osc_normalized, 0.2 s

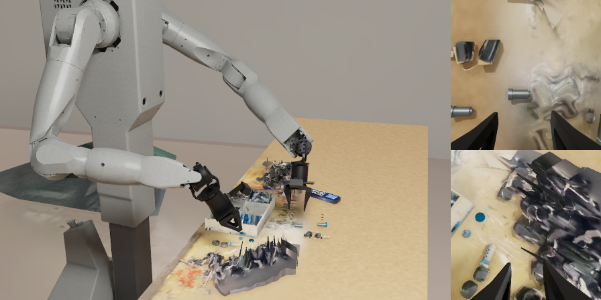R 561 -265 109, 45 34 -82, 60 -80 0, 29. L 681 4 72, 5 -33 -94, -99 -14 -1, 48. Base. Camera 1059 -1594 874, -35 87 -34, 93 37 0

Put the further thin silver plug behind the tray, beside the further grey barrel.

[0.000, 0.000, 0.000, 0.000, 0.000, 0.000, 0.35, -0.046, 0.205, 0.027, 0.012, -0.013, 0.018, -0.07, 0.000, 0.000, 0.000]
